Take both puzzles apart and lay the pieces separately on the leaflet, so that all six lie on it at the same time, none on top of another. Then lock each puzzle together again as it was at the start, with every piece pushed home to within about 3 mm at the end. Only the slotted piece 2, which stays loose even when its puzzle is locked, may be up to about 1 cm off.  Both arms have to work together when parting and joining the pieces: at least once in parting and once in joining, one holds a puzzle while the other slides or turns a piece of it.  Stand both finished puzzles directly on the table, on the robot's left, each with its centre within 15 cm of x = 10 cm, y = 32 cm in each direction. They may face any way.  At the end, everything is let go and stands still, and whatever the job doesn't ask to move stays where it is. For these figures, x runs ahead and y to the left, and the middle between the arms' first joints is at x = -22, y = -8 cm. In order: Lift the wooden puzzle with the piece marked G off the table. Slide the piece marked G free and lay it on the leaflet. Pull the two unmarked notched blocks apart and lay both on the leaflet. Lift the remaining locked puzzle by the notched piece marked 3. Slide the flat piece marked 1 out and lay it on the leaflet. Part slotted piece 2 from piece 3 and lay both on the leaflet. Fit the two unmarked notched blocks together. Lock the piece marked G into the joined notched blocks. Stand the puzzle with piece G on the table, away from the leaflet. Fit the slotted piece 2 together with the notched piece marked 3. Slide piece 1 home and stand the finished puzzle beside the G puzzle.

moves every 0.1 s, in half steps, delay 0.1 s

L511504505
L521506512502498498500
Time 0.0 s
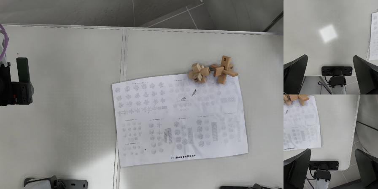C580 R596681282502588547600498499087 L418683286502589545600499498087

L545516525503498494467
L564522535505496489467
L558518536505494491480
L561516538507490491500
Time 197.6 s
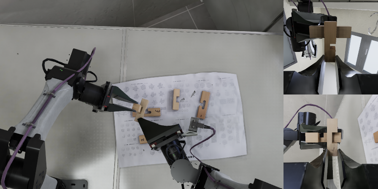C580 R496724272455512588517598496019 L492714278590535473528501596019

R500478498503500508490
R498478500503498506490
R498478500503498508490
R498478500503498508490
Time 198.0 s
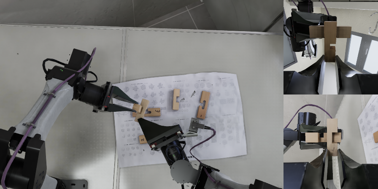C580 R496724272455512589518598496019 L492714278590535473528501596019

R498478500503498508490
R498478500503498508490
R498478500503498508490
R498478500503498508490
R498478500503498508490
R498480500503498508490
R498480500503498508490
R498480500503498508490
R498480500503498508490
R498480500503498508490
R498480500503498508490
R498480500503498508490
R500478498503498508490
R502478498503498508490
R506478495505496509490
R508478495505496509490
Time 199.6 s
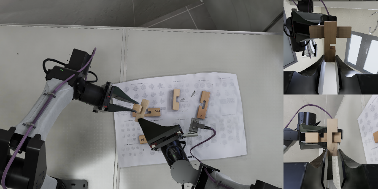C580 R496724272455512589518598496019 L492714278590534473529501596019

R511478493505496509490
R509478495505496509490
R509478495505496509490 L498504502
R508478497505498509490 L496504502
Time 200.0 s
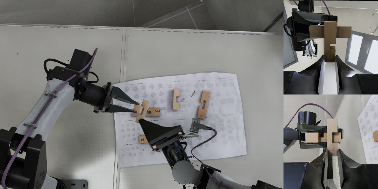C580 R497724271455512588517598496019 L492714277590534472529501596019

R508478497505498509490 L496504502
R506478497505498509490 L496504502
R506478497505498509490 L496504502
R506478497505498509490 L496504502
R506478499505498508490 L494504505
R506478499505498509490 L494504505
R504478500505498509490 L494506505
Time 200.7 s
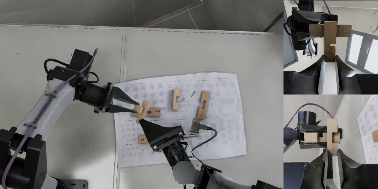C580 R497724271454512588518598496019 L493713277590533472530501596019

R504476500505498509490 L494508505
R504476500505498509490 L494508505
R504478500505498509490 L494508505
R504476500505498509490 L494508505
R502476500505498509490 L494510505
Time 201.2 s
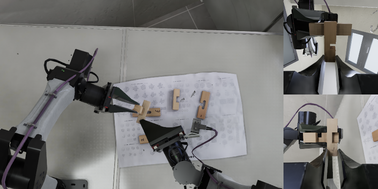C580 R498724271454512588517598496019 L493713277590532472530501596019

R502476500505498508490 L494510505501498506490
R502476500505498509490 L494510505501498506490
R502476500505498509490 L494510505501498506490
R500476500505500509490 L494510505501498506490
R498474500503500512490 L494510505501498506490
R498474500503500512490 L494510505501498506490
R498474500503500512490 L494510505
R498474500503500512490 L494510505
R498474500503500512490 L496510504
R498474500503500512490 L496508502
R498476500503500512490 L496510502
R498476500503500512490 L496510504
R498476500503500512490 L496510502
R498476500503500510490 L496510502
R498476500503500510490 L496510502
R498476500503500510490 L496510504
R498476500503500510490 L496510502
R498476500503500510490 L496508502
R498476500503500510490 L496508502
R498478500503500510490 L496510502
R498482500503500508490 L496510502
R498486500503500508490 L496512502503498506490
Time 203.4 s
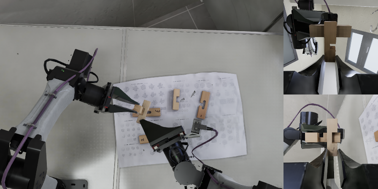C580 R498722271454510588515599497019 L492713277590532472529501596019

R498490500 L496512502503498506490
R498492500 L496512502503498506490
R498496500 L498514502503500506490
L498516502503500506490
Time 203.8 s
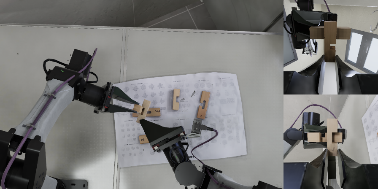C580 R498721271454508589513599497019 L492712277591532472529501596019

L498514502
L498514502
L498514502
R500504500 L498514502
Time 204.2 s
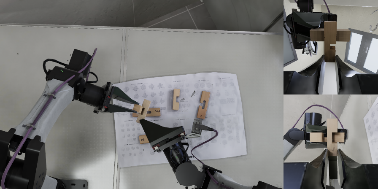C580 R498720271454507589512599498019 L492712277591532472529501596019

R500506500 L498514502
R500506500 L498514502
R500508500 L498514502
R500506500 L498514502
R500506500 L498512502
R500504500 L500510502
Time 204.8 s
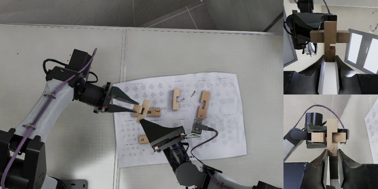C580 R498720271454507589511599498019 L492713277590533472529501596019

R500502498 L500506502
R500498498500500498490 L500504500500500500490
R500496498 L500502502
R500496498 L500500500
R500494498 L500498500
R500494498 L500498500500500498490
R500494498 L500496500
R500496498 L502494500
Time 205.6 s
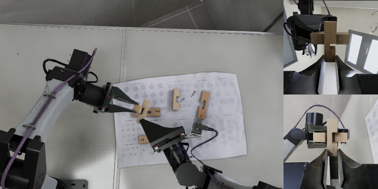C580 R498719271454506589511599498019 L492713277590534472529501596019

L504494498500500496490
R500498496 L504494496
R498498496500500498490 L506494495500502496490
R498498496 L507492493
R498498496 L509490493502504496490
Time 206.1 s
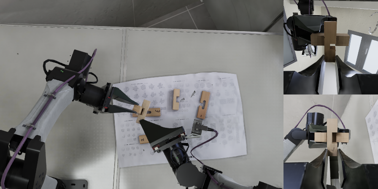C580 R497719271454506589511599499019 L492714277590534472529502596019

R497498494500498498490 L511490491502504496490
R497498494 L513490489502506496490
R495498492 L513490489502506496490
R495498492 L515490486502506496490
R495498492 L515490486502506496490
R493500491 L513488491501506494490
R491498489500492498490 L509488495501504494490
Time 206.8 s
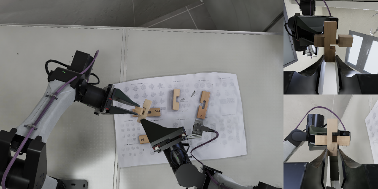C580 R498719271456506590511599499019 L493714276589534471530503595019

R491498489500492498490 L509488495501504494490
R491498489500492498490 L509488495501504494490
R489498489500492498490 L509488495501504494490
R491500489500492498490 L509488495501504494490
R491498489500492498490 L509488495501504494490
R491498489500492498490 L509488495501504494490
R489498489500492498490 L508488497502504496490
R489498489500494500490 L508490497502502496490
R489498489500492500490 L506490499
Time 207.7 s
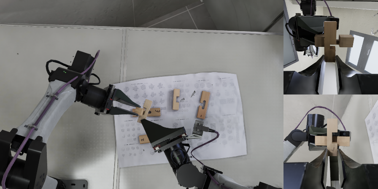C580 R498719271456506590511599499019 L493714275589534470531502595019

R487500489500492498490 L506490499
R487500489500492498490 L506490499
R487500489500492498490 L504490500
R487500489500492498490 L504490500
R487500489500492498490 L504490500
R487500491500492498490 L504490500
R489500491500494498490 L504490500
R489500493500494498490 L504490500
R489500493500494498490 L504490500
R489500493500494498490 L504492500
R489500493498494498490 L504492500
R489500493500494498490 L504492500
R489500493500494498490 L504492500
R489500493500494500490 L504492500
R489500493500494500490 L502492502
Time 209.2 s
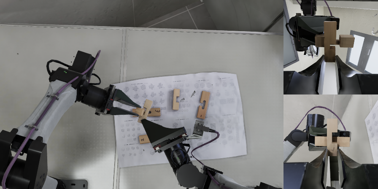C580 R499719271456506590511599499019 L494714275589534470531502595019

R489500493500494500490 L502492500
R491500493498492498490 L502492500
R491500493498490498490 L502492500
R495500494494488499490 L502492500
R495500492492482497490 L502494502
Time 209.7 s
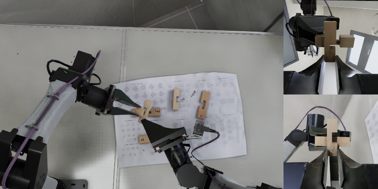C580 R499719271456506590511599498019 L494713275589533470531502595019

R495502491490478497490 L502496502
R495506491488478497490
R493508489490480497490
R492510487490484499490 L498502504
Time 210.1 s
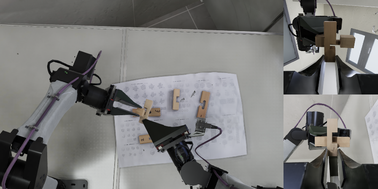C580 R499717271451510586513599496019 L494712275590531469532503595019

R490510483492486499490 L498504504
R488510481494488501490 L498504504
R486512479494490501490 L496504504
R486512481494490501490 L497504506
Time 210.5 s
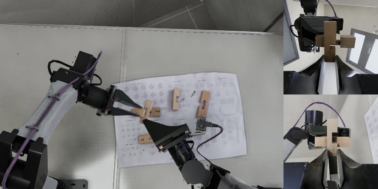C580 R500717270450511586514599495019 L494712275590531469532503595019

R486512479494490501490 L497504506
R485512477494492501490 L497504506
R483512478496492498490 L497504506
R483512478496492498490 L497504506
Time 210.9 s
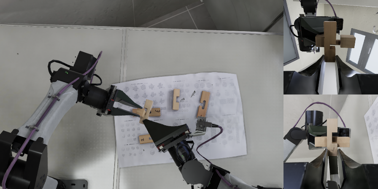C580 R500717270451511586513599495019 L495712274590531469532503595019

R482512482496492498490 L497504506
R482512482496492498490 L495504507
R480514486498494498490 L495504507
R479514488498498498490 L495504509
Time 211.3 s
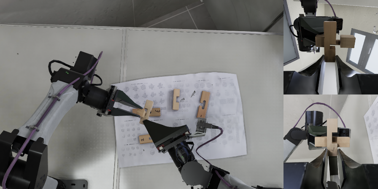C580 R500717270451511587513599495019 L495712274589531468532503595019

R477514490500498498490 L495504509
R477514492500500498490 L495504509
R477514494 L495502509
R477512494 L495500509
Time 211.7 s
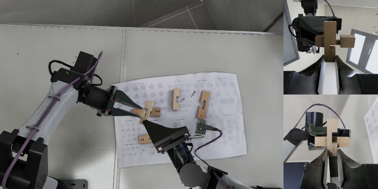C580 R500718270454510588513599496019 L495713274589532468532503595019

R477512494 L495500509
R477510494 L495500509
R477510494 L495498509
R477510494 L495498509
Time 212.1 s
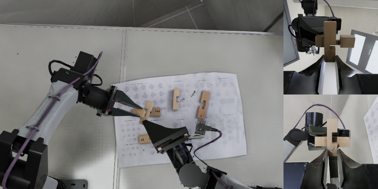C580 R499718270454510588513599496019 L495713274589533468533503595019

R477510494 L495498509
R477510494 L495498509
R477510494 L495498509
R477510494 L495498509
R479508494 L497496508
R481504494 L497494506
R481504494 L497494508
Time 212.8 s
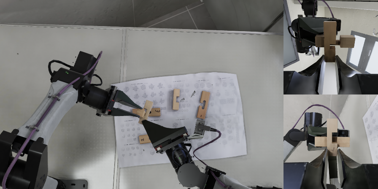C580 R499719270455510588513599496019 L494713274589534469532503595019

R481504494 L497494506
R481504494 L497494506
R481504494 L497494508
R481504494 L497494508
R481504494 L497494508
R481504494 L497494506501498494490
R483504492 L499492506501498494490
R483504492 L499492506501498494490
R483504492 L499492506501498494490
R483504492 L499492506501498494490
R485504494498492498490 L499492506501498494490
R485502494498490498490 L499492506501498494490
R489502493498482500490 L499492506501498494490
R493500493496476500490 L499494506
R495498491494466501490 L499494506
R501496488494460503490 L500492504
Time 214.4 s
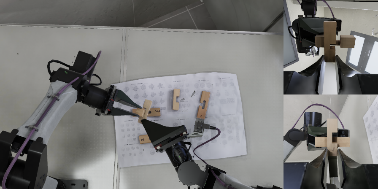C580 R499719271451511586513599495019 L494713275589534469532503595019

R502496484494460503490 L500494502
R502498480494464503490 L500496502
R499500474496472500490
R497502470498478500490
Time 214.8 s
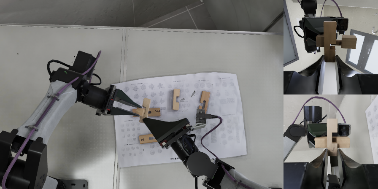C580 R500718272440512579512599494019 L494712275590532469531503595019

R494504468498484500490
R492504465498484500490
R490504463498484500490
R489504459498484500490
R490504461498486500490
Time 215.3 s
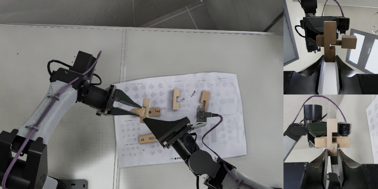C580 R500718271439512579512599494019 L494712275590532469532503595019

R488504461500486500490
R488506467500486500490
R489506471498488500490
R489506475498488500490
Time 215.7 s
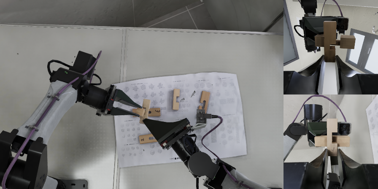C580 R499717271440512579512599494019 L494712275590532469532503595019

R490506479500490500490
R490508479500490500490
R490506481500490500490
R490506481500490500490
R490506481500490500490
R490506481500490500490
R490508481500490500490
R490506481500490500490
R490506481500490500490
R490506479500490500490
R490506479500490500490
R490506479500490500490
R490506479500490500490
R490506479500490500490
R492506481500490500490
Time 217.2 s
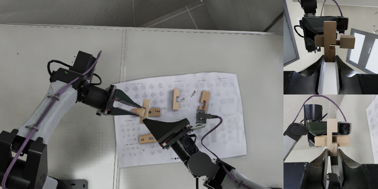C580 R499718271440512579512599494019 L494712275590532469532502595019

R492506481500490500490
R492504483498492500490
R494504487498492498490
R494504487498492498490
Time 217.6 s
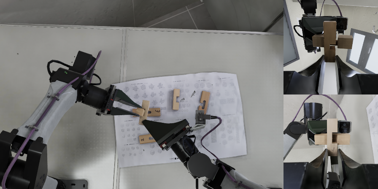C580 R499718270439512578512599494019 L494713275590532470532502595019

R494504487498492498490
R495504489498492498490
R495504489498492498490
R495504489498494498490
R495504489498494498490
R495504489498494498490
R495504489498494498490
R497504488498494498490
R497504490498494498490
R497504490
R497502492
R499504492
R499504494
R499504492
R499504492
R499504492
R499504492
R499504494
R499504494
R499504494
R497504494500498500490
R497504494500500500490
R495504494502508500490
R491504495502514500490
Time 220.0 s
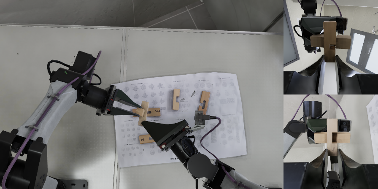C580 R498718269439512578512599495019 L494713275590532469532502595019

R490504499504522500490
R486504504504526500490
R485504508504526500490
R487504508502522502490
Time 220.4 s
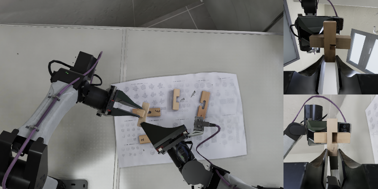C580 R497718268448510585513599496019 L494713274589532469532502595019

R489506509502516502490
R489508509500510502490
R491510509500506500490
R495514509
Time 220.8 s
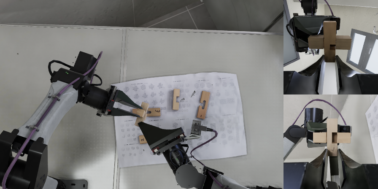C580 R496719269452509587512599496019 L495713274589532469532502595019

R497520508
R499524508
R499528506
R503530506
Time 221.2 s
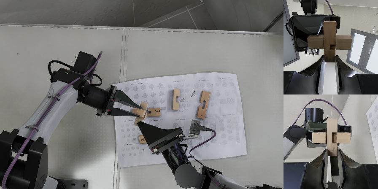C580 R496719269452508587510599497019 L494713274589532469532502595019

R503530506
R504528504497502494490
R504526504497502494490
R502522504497502492490
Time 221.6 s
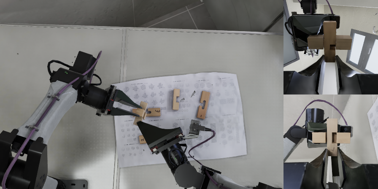C580 R495719269452507587508600497019 L494713275589532469532502595019

R502520504497502492490
R502518504497502492490
R502518504497502492490
R502518504497502492490
R502518504497502492490
R502518504497502492490
R502518504497502494490
R502518504497502494490
R502518504497502494490
R502516504497502492490
R502516504497502492490
R502516504497502492490
R502516504497502492490
R502516504497502492490
R502516504497502492490
R502516504497502492490
R502516504499502492490
R502516504499502492490
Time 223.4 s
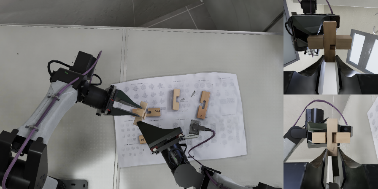C580 R495719269452507587508600496019 L494713275589533469532502595019

R502514504499502494490
R502514504499502494490
R504514502499502492490
R504514502499502492490
R506514499499504492490
R508514497499506494490
R510514497499506494490
R511516495499508494490
R511522495499506492490
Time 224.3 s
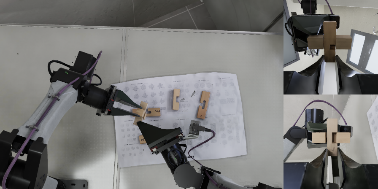C580 R496720269453508588509600496019 L494713275589532469532502595019

R511526495499506494490
R512526497499504494490
R510530497499502494490
R510528497
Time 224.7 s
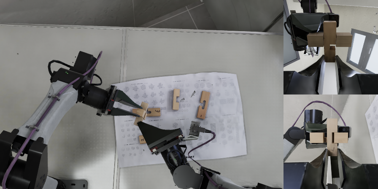C580 R496720269454508588509599496019 L494713274590532469532502595019

R510526497
R508524497497500494490
R506522497497500494490
R504522500497500494490
R502520500497498494490
R502518500497498494490
R500516500497498494490
R500516500497498494490
R500516500497498494490
R500514500499498494490
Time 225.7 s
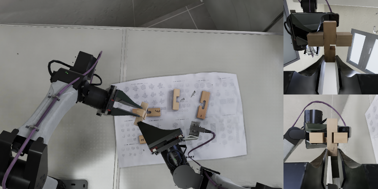C580 R496720269454508588509599495018 L494713274589532469532502595019

R500514500499498494490
R500514500499498494490
R500514500499498494490
R500514500499498494490
R500512500
R500512500
R500512500
R500510500
R500510500
R500510500
R500510500
R500510500
R500510500
R500508500
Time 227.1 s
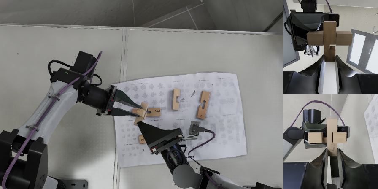C580 R496721269453509588510599495018 L494713275589533469532502595019

R500506500
R500506500
R500504500
R500504500
R500504500
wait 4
R500502500500500500518
R500502500500500500518
R500502500500500500516
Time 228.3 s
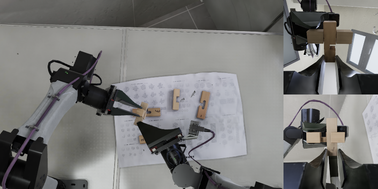C580 R494723268450511586512599495035 L495712275590531469532500595019

R511494507502508502500 L498506496
R513492511502512502500 L498508496
R515492512502512502500 L498508496
R518492514502514502500 L500508496
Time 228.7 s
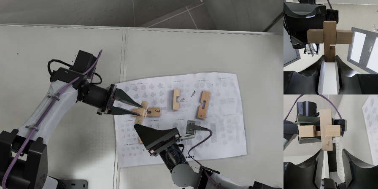C580 R493723267448511584512599495036 L495712275590531470532500595019

R521492510502514502500 L500508496
R525492507502516502500 L498508496
R532486496502516504500 L498512496499500508490
R543472491505520509500 L495522492499502512490
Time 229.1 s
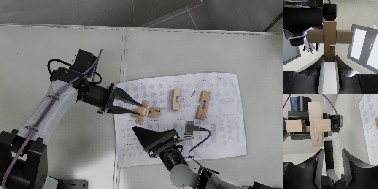C580 R492726265445515582518598493036 L495709276591527470532499595019

R555464490507524509500 L495528492500502514490
R562450495511528511500 L495528492498502514490
R571448520514534502500 L495532489498502516490
R579458540517538492500 L495534489498502516490
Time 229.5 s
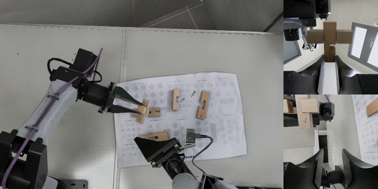C580 R495728257442518580523597494036 L495708276592526470532498595019

R585472559518542480500 L493532489496502515490
R590482568521544470500 L493530489496500515490
R593490576522544461500 L493528489495502513490
R593490580522544459500 L493526489493502511490
